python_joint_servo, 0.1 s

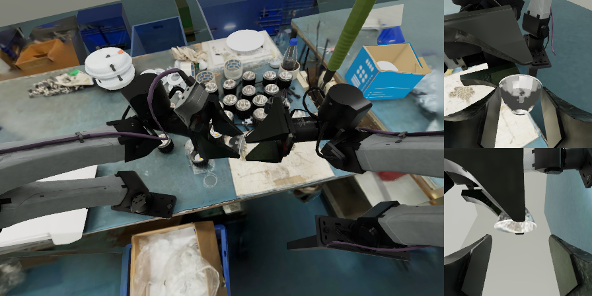R joints 38 78 25 52 -63 91, 117 -4 228, -19 98 -1, -4 -2 -100, 70. L joints -39 56 24 31 60 0, 119 26 234, -15 -99 -1, -99 15 1, 47. Camera -89 0 571, 49 15 -86, 16 -98 -8
right.servo_j([0.666, 1.366, 0.438, 0.902, -1.096, 1.585])
right.gripper.move(0.070)
left.servo_j([-0.677, 0.971, 0.414, 0.545, 1.043, -0.002])
left.gripper.move(0.047)

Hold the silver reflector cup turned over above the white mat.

right.servo_j([0.689, 1.408, 0.508, 0.875, -1.073, 1.558])
left.gripper.move(0.041)
